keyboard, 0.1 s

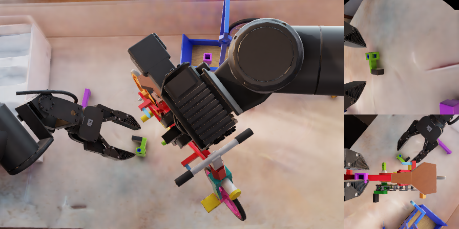R -13 653 196, -11 98 15, 81 1 59, 18. L -145 863 231, 69 71 -11, 16 0 99, 63. Camera 909, -6 94 33, 100 6 0

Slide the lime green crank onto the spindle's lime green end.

R> x18 L> r2
